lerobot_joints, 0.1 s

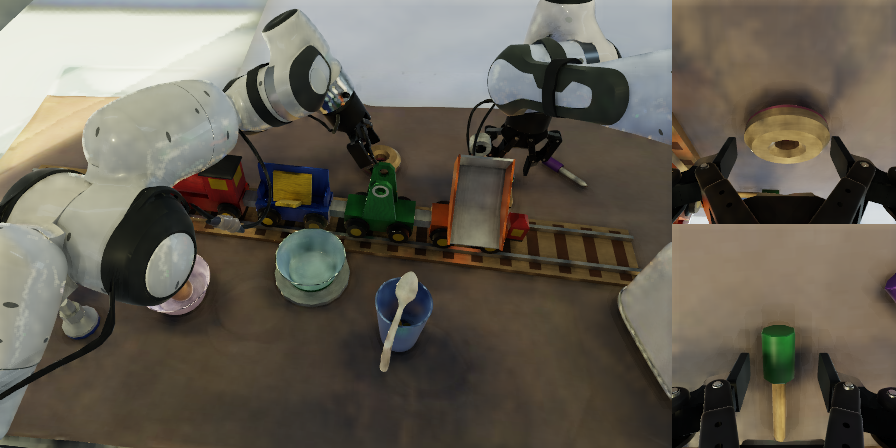R joints 6 45 5 -73 -4 116 17, 729 -268 30, -3 -1 -100, -8 -100 1, 52. L joints -24 61 -4 -51 -28 121 -103, 747 3 28, 3 -50 -86, 100 7 -1, 87. Camera 9 2 705, 63 8 -77, 9 -100 -3
{"right_j1.pos": 6.5, "right_j2.pos": 45.2, "right_j3.pos": 4.9, "right_j4.pos": -72.9, "right_j5.pos": -3.7, "right_j6.pos": 115.6, "right_j7.pos": 17.4, "right_grip.pos": 59, "left_j1.pos": -23.7, "left_j2.pos": 61.0, "left_j3.pos": -4.0, "left_j4.pos": -50.7, "left_j5.pos": -28.4, "left_j6.pos": 120.8, "left_j7.pos": -102.6, "left_grip.pos": 100}

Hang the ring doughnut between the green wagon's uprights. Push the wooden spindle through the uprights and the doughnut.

{"right_j1.pos": 6.6, "right_j2.pos": 45.7, "right_j3.pos": 4.7, "right_j4.pos": -74.1, "right_j5.pos": -4.0, "right_j6.pos": 118.7, "right_j7.pos": 17.7, "right_grip.pos": 59, "left_j1.pos": -24.2, "left_j2.pos": 62.6, "left_j3.pos": -3.8, "left_j4.pos": -48.5, "left_j5.pos": -28.1, "left_j6.pos": 120.8, "left_j7.pos": -103.4, "left_grip.pos": 100}
